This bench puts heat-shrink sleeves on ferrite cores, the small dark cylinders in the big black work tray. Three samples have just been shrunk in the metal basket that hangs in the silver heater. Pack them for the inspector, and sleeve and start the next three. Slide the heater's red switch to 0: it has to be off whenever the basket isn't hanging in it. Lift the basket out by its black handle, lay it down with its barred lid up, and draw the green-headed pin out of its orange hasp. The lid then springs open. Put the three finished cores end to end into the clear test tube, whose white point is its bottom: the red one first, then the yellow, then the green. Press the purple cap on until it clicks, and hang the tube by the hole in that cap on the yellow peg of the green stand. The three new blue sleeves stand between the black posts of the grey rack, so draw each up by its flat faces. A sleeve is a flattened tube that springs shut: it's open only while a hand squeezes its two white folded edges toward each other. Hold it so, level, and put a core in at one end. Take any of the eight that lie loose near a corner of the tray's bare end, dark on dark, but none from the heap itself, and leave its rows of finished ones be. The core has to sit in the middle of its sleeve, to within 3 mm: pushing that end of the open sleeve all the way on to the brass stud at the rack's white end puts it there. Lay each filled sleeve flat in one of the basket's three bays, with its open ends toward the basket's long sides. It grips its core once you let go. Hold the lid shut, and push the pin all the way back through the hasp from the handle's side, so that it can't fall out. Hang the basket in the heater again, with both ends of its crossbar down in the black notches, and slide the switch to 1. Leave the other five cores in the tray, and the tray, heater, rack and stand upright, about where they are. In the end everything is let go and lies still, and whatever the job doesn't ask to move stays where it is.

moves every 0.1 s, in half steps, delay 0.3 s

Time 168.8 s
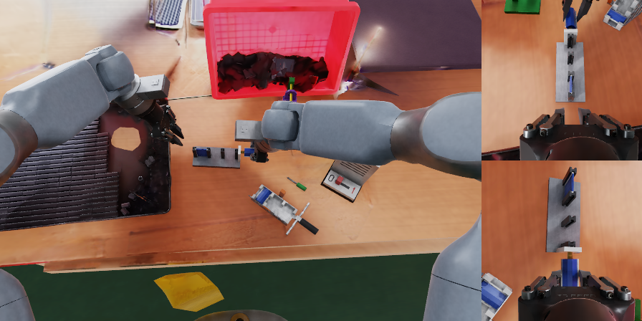C565 R510716357482595526501473596026e575582294 L462705359534594498496500400022e415589284

R517492463494476494490 L523508494e496514502
R521492455493470489490
R522492448493466487490e513482489 L492500499
R522494450493464489490e517490491 L494502500
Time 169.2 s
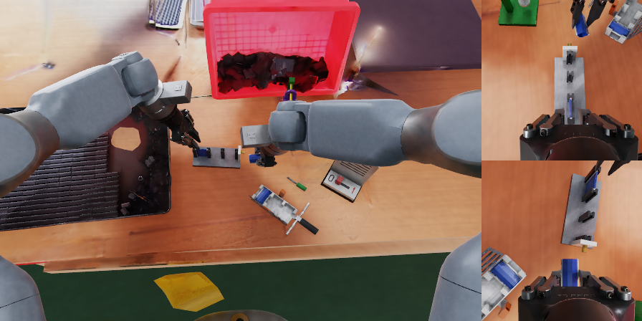C565 R513714350483596520483477596026e576578292 L473708359535594498495500400022e419592287

R520500445491466491490 L494502500
R522502450493466489490
R522508448493466487490
R522512446493466487490e506500498
